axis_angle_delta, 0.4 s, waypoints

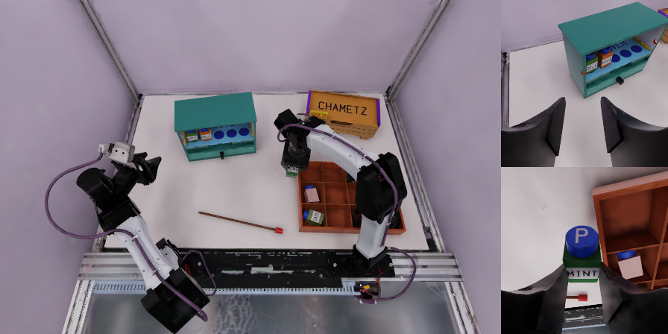R 314 -96 105, 25 -5 -97, -23 -97 -1, 38. L 267 350 258, 94 -33 -9, -33 -95 0, 45. Camera -159 29 954, 49 3 -87, 1 -100 -2

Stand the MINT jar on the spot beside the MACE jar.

right position: 2.3 6.9 2.8; rotation: 0.02 -0.99 0.11 24.9; gripper: 0.0
left position: 0.0 0.0 0.0; rotation: -0.54 0.37 -0.76 0.1; gripper: 4.5
